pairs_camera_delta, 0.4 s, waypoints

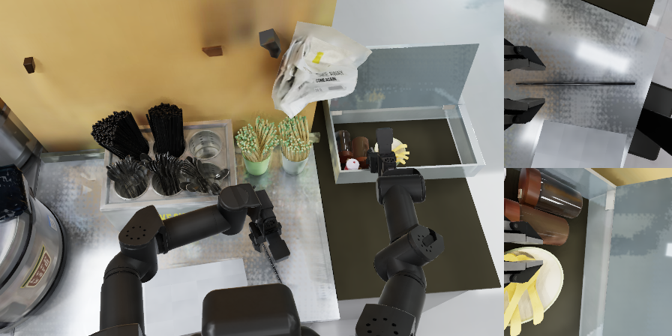R 421 -54 1492, 8 -36 93, 99 -9 -12, 23. L 45 231 1340, 8 58 81, -92 35 -16, 41. Camera 1388, -1 -45 -89

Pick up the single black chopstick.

R: position x=+0 y=+0 z=+0 rotation rx=+0.0 ry=+0.0 rz=-0.1 grip=+1 | L: position x=+5 y=+12 z=+4 rotation rx=+0.0 ry=+0.1 rz=+0.0 grip=-1
